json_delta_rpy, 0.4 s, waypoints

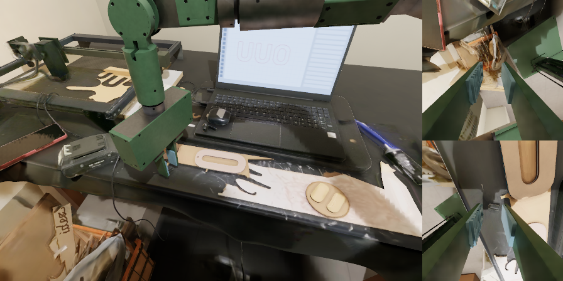R 418 83 30, 0 0 -100, 85 -52 -1, 27. L 338 376 126, 1 0 -100, -57 -82 -1, 27. Base. Head -3 44. Camera 141 -6 377, 71 -2 -70, -3 -100 -1

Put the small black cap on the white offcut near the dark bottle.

{"right": {"position": {"x": 2.4, "y": -0.3, "z": -12.2}, "grip": 0.31}, "left": {"rotation": {"roll": -0.1, "pitch": 0.0, "yaw": -0.1}, "grip": 0.30}, "base": {"forward": -0.1, "left": -0.1, "turn_left": 0.0}}
